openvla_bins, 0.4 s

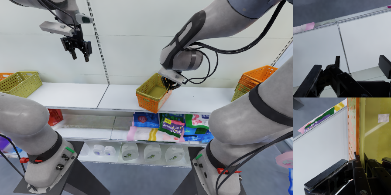R 135 -47 785, -16 69 70, -84 -47 28, 7. L -344 -200 637, -9 74 66, -96 -24 13, 70. Camera 622, 0 -74 -68

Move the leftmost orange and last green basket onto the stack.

128 128 128 128 127 128 1 128 128 128 128 128 128 203
